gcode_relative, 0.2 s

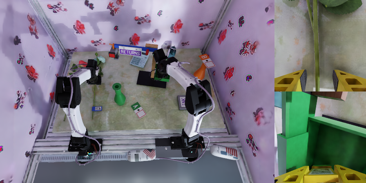R 433 -185 148, 51 -12 -85, -86 -6 -51, 30. L 449 294 20, 34 11 -93, 1 -99 -12, 33. Camera -188 -22 942, 51 1 -86, -2 -100 -2

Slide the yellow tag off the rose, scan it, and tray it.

T1 G91 G1 X0.0 Y0.0 Z0.0 A0.0 B0.0 C0.0 S20.8
T2 G91 G1 X0.2 Y0.3 Z0.1 A0.0 B0.0 C0.0 S29.8
